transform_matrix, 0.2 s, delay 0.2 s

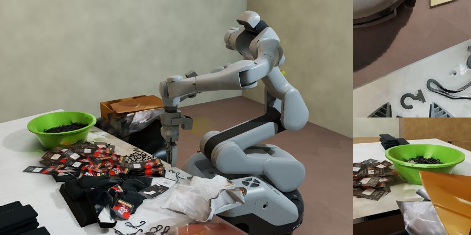R 345 -256 170, 94 1 -35, 1 -100 1, 119. L 495 229 49, 0 0 -100, 1 100 0, 41. Camera 1026 1745 842, -32 -88 -34, -94 34 0
right matrix: 0.349 0.013 0.937 0.345 0.011 -1.000 0.010 -0.256 0.937 0.007 -0.349 0.170; gripper: 0.119
left matrix: -1.000 0.010 0.001 0.495 0.010 1.000 -0.002 0.229 -0.001 -0.002 -1.000 0.049; gripper: 0.041

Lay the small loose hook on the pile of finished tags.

left matrix: -1.000 0.006 0.005 0.496 0.006 1.000 0.002 0.231 -0.005 0.002 -1.000 0.031; gripper: 0.042
